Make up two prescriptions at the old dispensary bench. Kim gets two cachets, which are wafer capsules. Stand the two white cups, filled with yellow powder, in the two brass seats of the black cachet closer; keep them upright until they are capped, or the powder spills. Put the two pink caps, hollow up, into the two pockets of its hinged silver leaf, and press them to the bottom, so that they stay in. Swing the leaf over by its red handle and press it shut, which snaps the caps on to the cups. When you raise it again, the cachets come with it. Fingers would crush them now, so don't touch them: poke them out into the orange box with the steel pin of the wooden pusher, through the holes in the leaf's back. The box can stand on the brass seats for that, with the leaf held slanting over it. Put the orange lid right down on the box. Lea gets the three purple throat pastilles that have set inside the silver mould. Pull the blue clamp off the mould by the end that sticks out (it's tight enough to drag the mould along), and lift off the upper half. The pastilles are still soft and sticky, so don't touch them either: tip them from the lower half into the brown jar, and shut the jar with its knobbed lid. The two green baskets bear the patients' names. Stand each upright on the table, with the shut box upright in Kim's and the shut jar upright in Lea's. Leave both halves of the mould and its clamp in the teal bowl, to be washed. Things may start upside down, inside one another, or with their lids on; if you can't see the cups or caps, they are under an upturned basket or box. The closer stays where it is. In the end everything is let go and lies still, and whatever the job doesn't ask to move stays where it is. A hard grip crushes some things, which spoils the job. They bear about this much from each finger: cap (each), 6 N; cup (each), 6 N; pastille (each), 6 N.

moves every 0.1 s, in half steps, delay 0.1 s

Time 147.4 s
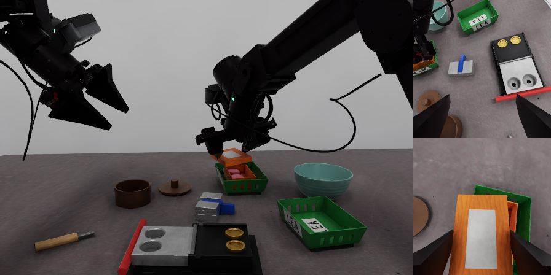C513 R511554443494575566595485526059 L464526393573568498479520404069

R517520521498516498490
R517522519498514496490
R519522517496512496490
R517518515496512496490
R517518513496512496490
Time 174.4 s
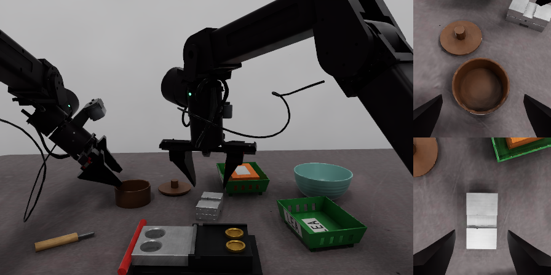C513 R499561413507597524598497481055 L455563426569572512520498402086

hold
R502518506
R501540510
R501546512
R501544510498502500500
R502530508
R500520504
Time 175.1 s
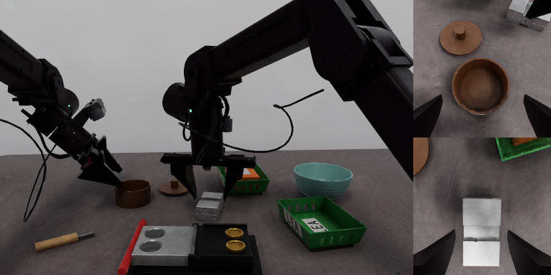C513 R500569415508597524598497480055 L455563426569572512520498402086

R500510502
R500508500
R500506500500500502472
R500506500498500500472
R500502500498500500485
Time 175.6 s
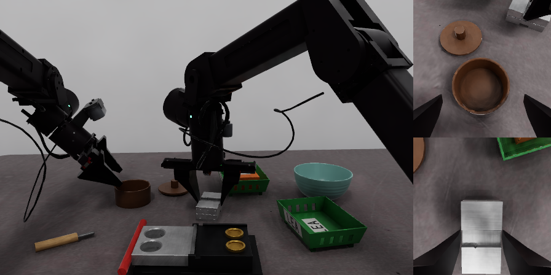C513 R500571415508597524598497480041 L455563426569572512520498402086

R500500500500500500489
R500500500500500502489
R500500500500500502489
R500496500
R500494500
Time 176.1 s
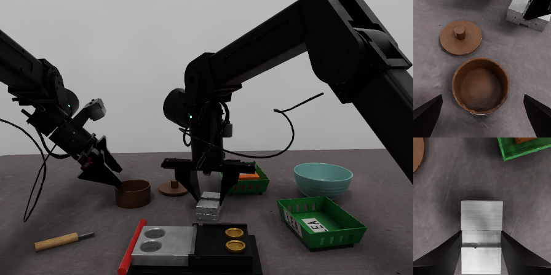C513 R500571415508597524598497480040 L455563426569572512520498402086

R500488498
R500484498
R500476500
R498472500
R504454502
R510440503
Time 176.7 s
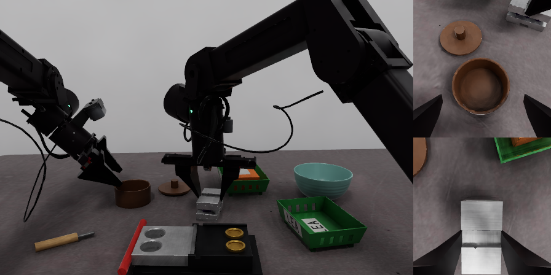C513 R500567415508597523598497480040 L455563426569572512520498402086

R536422508
R555412513500502500490
R567426518
R567446516
R559460511
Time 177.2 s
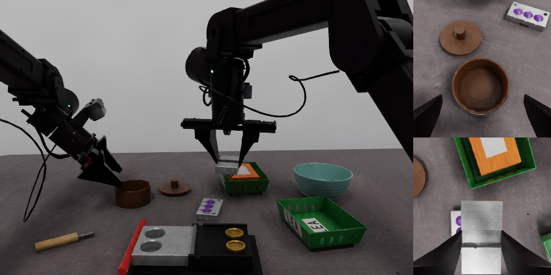C513 R510552419508597523598497478040 L455563426569572512520498402086

R559466515
R565470520
R565474520
R567482520502500500490
R565490518
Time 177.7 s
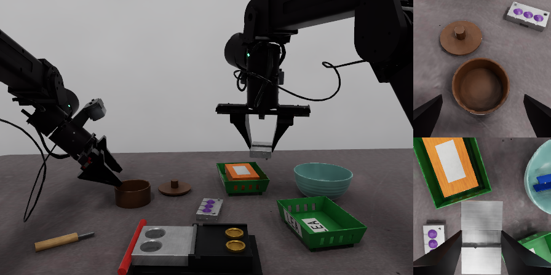C513 R528546424508597522597497478040 L455563426569572512520498402086

R563492520
R563498524
R563504524
R561508523
R559516525
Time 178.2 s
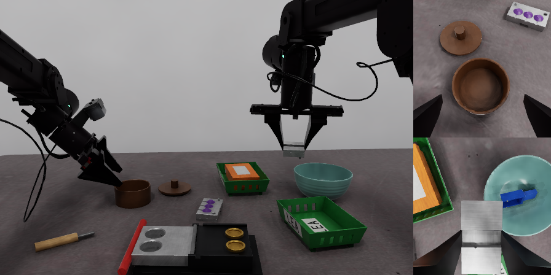C513 R544548428509597521597496477040 L455563426569572512520498402086

R551520523
R541520520504500502490
R529514518
R519516515
R513520511
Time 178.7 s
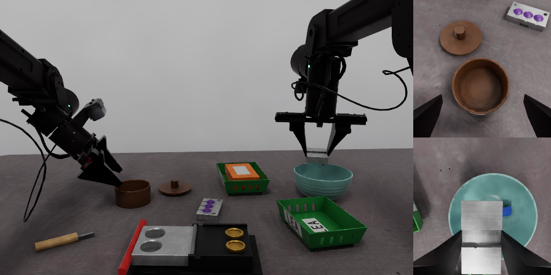C513 R556552432509597522597497476040 L455563426569572512520498402086

R510520509
R505514510
R503512510
R504512508
R506512506
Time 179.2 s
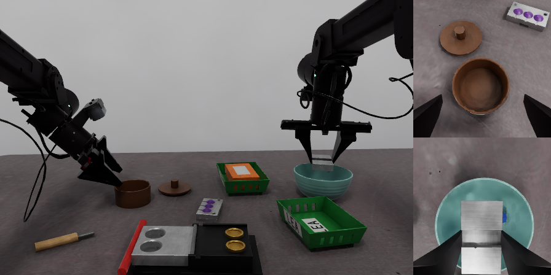C513 R559556433509597522597497477040 L455563426569572512520498402086

R506512506
R502508508
R498504506
R496500506
R496500504
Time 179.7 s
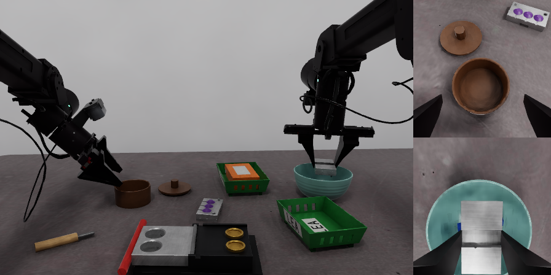C513 R560559433509597522597497477040 L455563426569572512520498402086

R496500504
R496498504
R496498504
hold
hold
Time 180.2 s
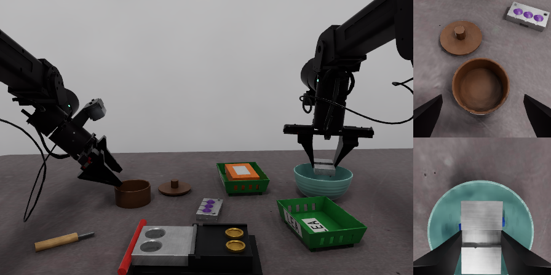C513 R560559434508597522597497477040 L455563426569572512520498402086

R498510502
R500518500
R500522498502500498490
R500516498
R500510502
R502506504
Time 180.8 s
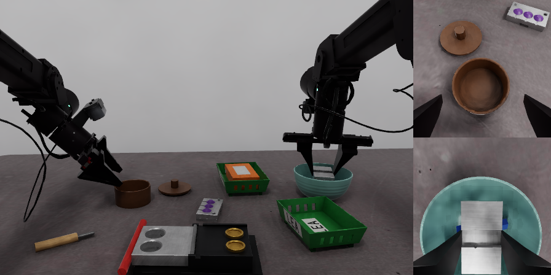C513 R560563433508597523597498477040 L455563426569572512520498402086

R502510502
R502508500
R502506500
R502506500
R502506498
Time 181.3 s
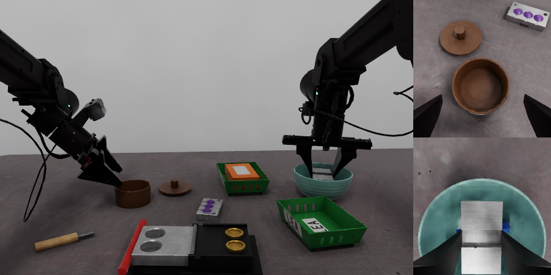C513 R560565434508597524597498477040 L455563426569572512520498402086

R502504498
R502502498498500498514
R502502498498500498507
R502502496
R502504496
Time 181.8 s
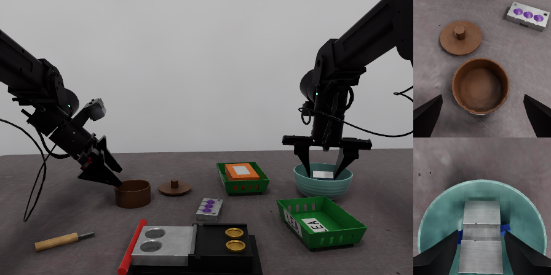C513 R560564434508597524597498477048 L455563426569572512520498402086

R500504496
R500504496
hold
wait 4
R500482496 L510514505
R498464494 L520528507502498498500
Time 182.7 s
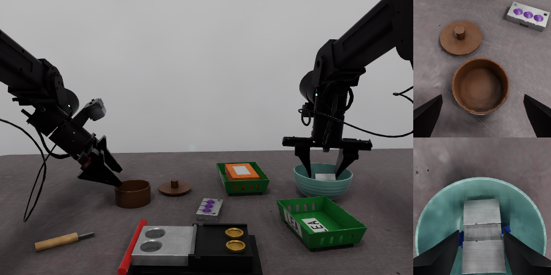C513 R560565433508597523597497477046 L455563426569572512520498402086

R498444494 L526538509
R498428496 L524542509
R498450498 L518534509
R498478498 L514530505
R498494498 L508522502
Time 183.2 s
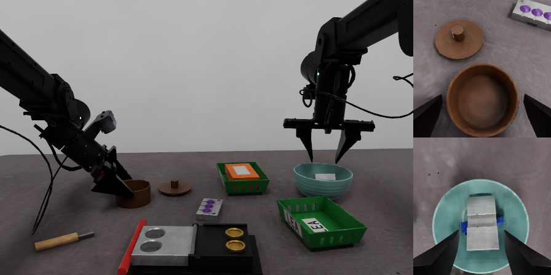C513 R560555433509597523597497477046 L460569428569571514520499402086

R500494500 L504516502
R500494502 L502512502
R500494502 L500508500
R498494502 L500508500498500502475
R500496500 L500506500498500500475
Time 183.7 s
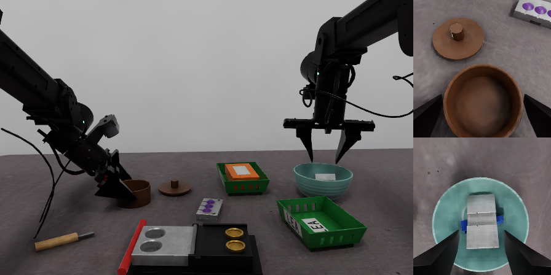C513 R560555432509597523597497477046 L461571428569571514520499402081

L500506500498500500486
L500506498498500500488
L500506498500500500488
L500506498500500500488
L504484496
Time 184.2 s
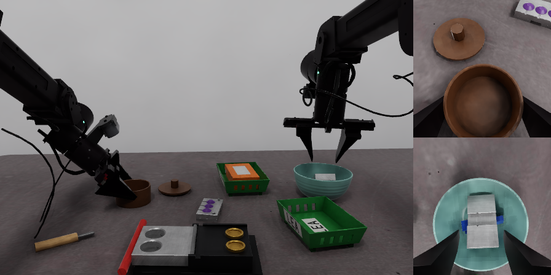C513 R560555432509597523597497477046 L461571428569571514520499402074

L510462495
L531446486
L547432481502498498490
L553434481
L557448479
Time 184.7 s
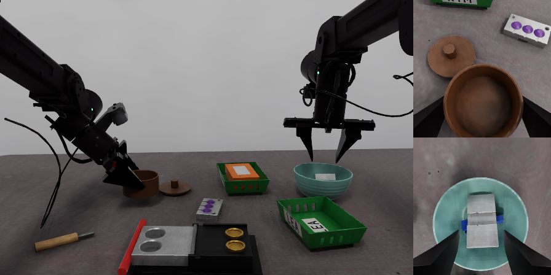C513 R560555432509597523597497477046 L467563425569572513520498402074

L559458477
L563458476502496498490
L567460476
L567464478504496498490
L565468478
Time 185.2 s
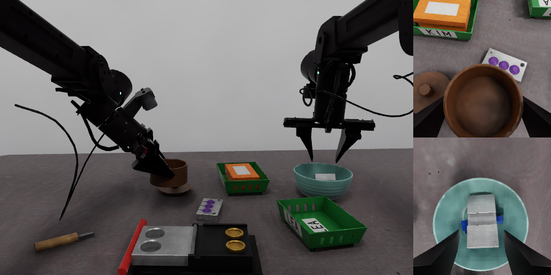C513 R560555432509597523597497477046 L484556418568572513521498402074

L567470478
L569472478502496496490
L569474476502494496490
L569478476504494496490
L569478478504496496490
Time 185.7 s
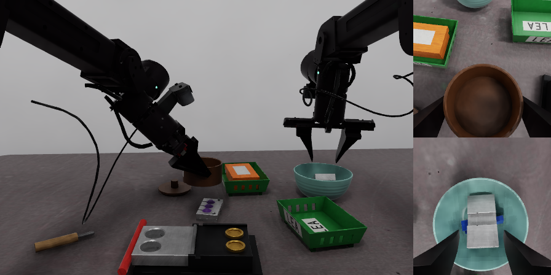C513 R560555432509597523597497477046 L499553411568573513522497403074

L569478480504496496490
L571480480504496496490
L573484480504496496490
L571488478504496496490
L571490478504496496490
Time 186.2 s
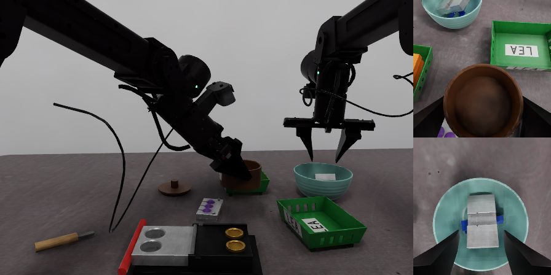C513 R560555432509597523597497477046 L517553403567573514523498403074

L571492480504496496490
L573492480504496496490
L571496482504496496490
L567498484504496494490
L557498487504496494490
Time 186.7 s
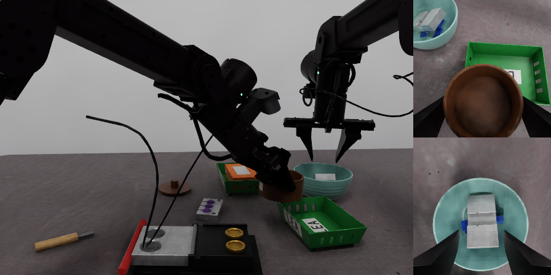C513 R560555432509597523597497477046 L534556396567573515524498403074

L544496492504496494490
L536494496504496494490
L530494500504496496490
L526494501504498496490
L522494501504498496490
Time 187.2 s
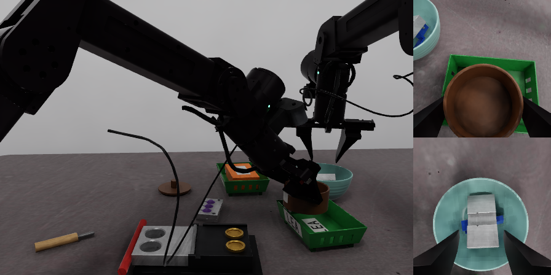C513 R560555432509597523597497477046 L542559393567573516526498403074

L518492501502498494490
L518490503504498494490
L520490503504498494490
L520490503504498496490
L516488503504498496490
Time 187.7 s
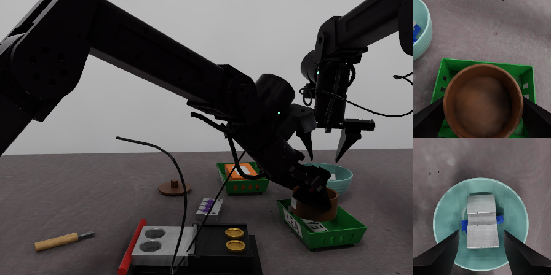C513 R560555432509597523597497477046 L544561391566573516526498404074

L510486505504500496490
L506486506504500496490
L504486508
L504486506
L504486506
L504486506
L502488506
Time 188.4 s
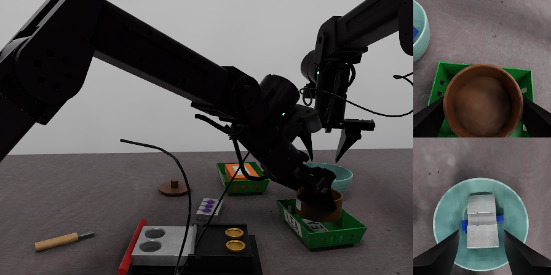C513 R560555432509597523597497477046 L546561391567572517526498404074

L502490504
L502494502
L500496502
hold
hold
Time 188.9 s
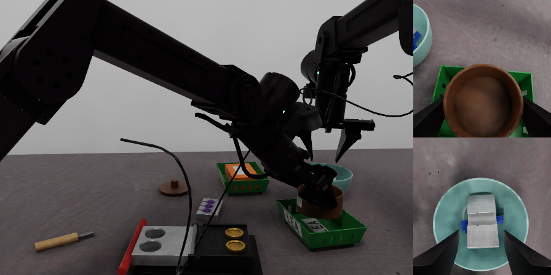C513 R560555432509597523597497477046 L546560392568572518526499404074

hold
hold
L500514500
L498526500498500504490
L498532502
L496532500498500506490
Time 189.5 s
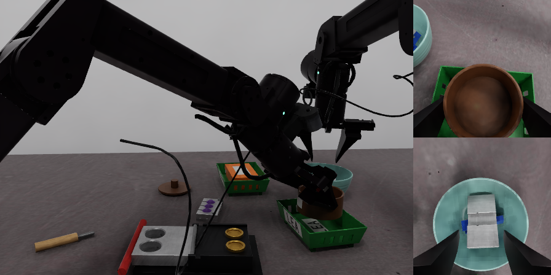C513 R560555432509597523597497477046 L546561392568572518526499403074

L496528500
L498524500
L498528500
L498526500
L498524500
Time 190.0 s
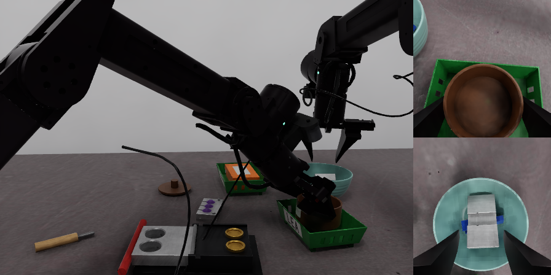C513 R560555432509597523597497477046 L546565392566573518526499403074

L498522500
L498518498
L498516498
L498512498498500502514
L498512498498500502510
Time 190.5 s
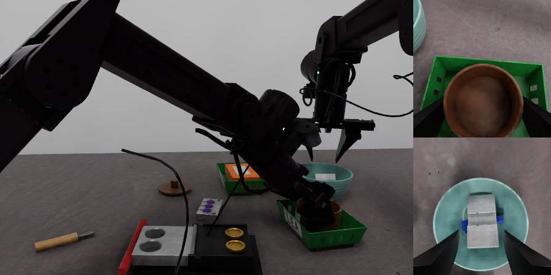C513 R560555432509597523597497477046 L546567392567573518526499404075

L498512498498500502506
L498512498
L498510498
L498508498
L498506498
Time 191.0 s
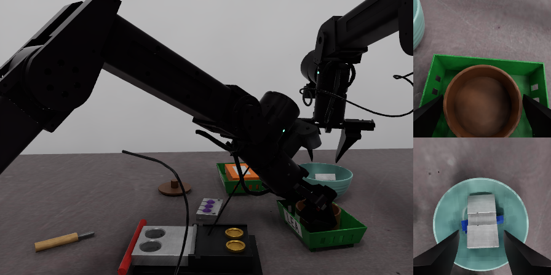C513 R560555432509597523597497477046 L546568392566573517526499404083

hold
hold
hold
L492486498
L484470495
R482492495 L472450492
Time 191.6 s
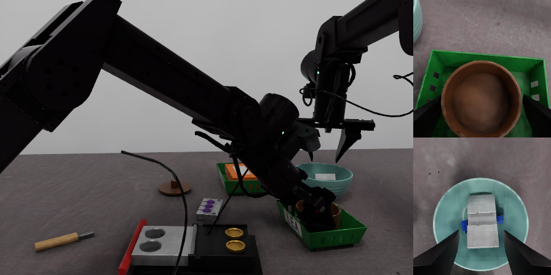C513 R560555432509597523597497477046 L545568391565574517526499404083

R465482488 L468438492
R443480481 L457444484
R431482476 L445454475500498500500
R439486479500500500500 L447460475
R441492477500500498509 L447456479500496500500
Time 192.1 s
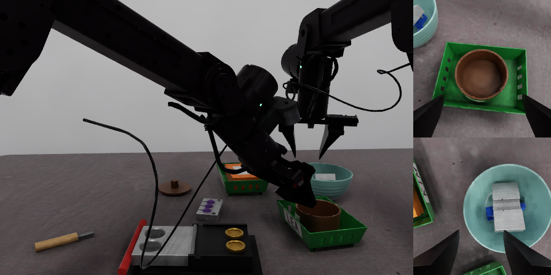C513 R548552429507597524598498478046 L535556388565574518528499404083

R441496477498502498509 L443456479
R433498474498502498505 L437456476500496500500
R457500484 L461472484
R461506484 L461474482500498500500
R453508483 L447470477500496500500
